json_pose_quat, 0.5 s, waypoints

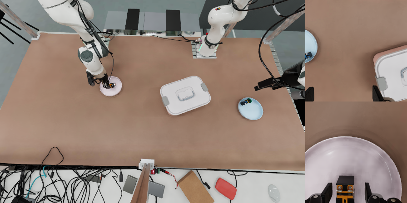R 385 -344 40, 0 0 -100, -94 -35 0, 54. L 578 567 409, -8 -5 -100, 9 -100 4, 89. Camera 835 27 933, -33 0 -95, -2 100 0
{"right": {"position": [0.385, -0.344, 0.040], "rotation": [0.002, 0.821, -0.571, 0.000], "gripper": 0.054}, "left": {"position": [0.578, 0.567, 0.409], "rotation": [0.024, 0.998, 0.043, -0.041], "gripper": 0.089}}

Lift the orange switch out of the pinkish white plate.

{"right": {"position": [0.389, -0.346, 0.032], "rotation": [0.003, 0.820, -0.572, 0.000]}}
